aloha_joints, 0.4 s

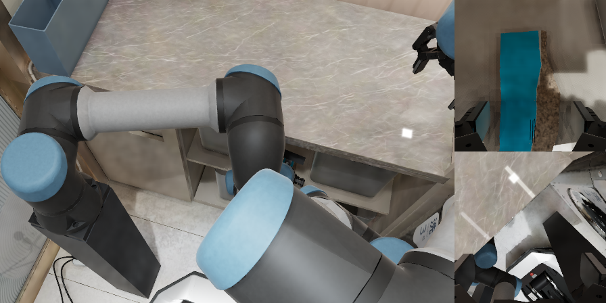R joints -204 -116 115 -89 -91 19, 329 -339 314, -2 -1 -100, -67 -74 2, 85. L joints -251 -3 93 -193 -66 -61, 410 -128 -392, 45 -6 -89, -13 -99 0, 66. Camera -219 -115 947, 44 14 -89, 30 -95 0
[-4.379, -0.051, 1.623, -3.368, -1.154, -1.059, 0.77, -3.559, -2.026, 2.014, -1.546, -1.587, 0.325, 1.00]

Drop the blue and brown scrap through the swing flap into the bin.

[-4.377, -0.041, 1.611, -3.366, -1.156, -1.057, 0.78, -3.559, -2.026, 2.014, -1.546, -1.587, 0.325, 1.00]
